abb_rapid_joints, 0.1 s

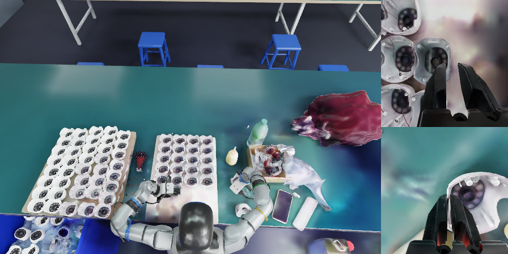R joints -81 -61 93 37 0 -36 57, 311 -238 21, 3 2 -100, 72 69 4, 4. L joints -31 89 -29 -23 -36 22 -60, 229 143 77, 9 -59 -81, -100 -3 -8, 15. Camera -121 16 1184, 57 3 -82, 4 -100 -1
T_ROB_R: MoveAbsJ [-80.6,-60.7,93.2,36.7,0.0,-36.4,57.0], vmax, fine, tool0;
T_ROB_R: g_MoveTo 3.8;
T_ROB_L: MoveAbsJ [-31.2,89.4,-29.1,-22.9,-35.5,22.2,-60.1], vmax, fine, tool0;
T_ROB_L: g_MoveTo 15.5;

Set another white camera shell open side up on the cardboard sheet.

T_ROB_R: MoveAbsJ [-80.7,-60.1,93.3,37.6,0.2,-36.9,57.7], vmax, fine, tool0;
T_ROB_R: g_MoveTo 0.0;
T_ROB_L: g_MoveTo 15.8;
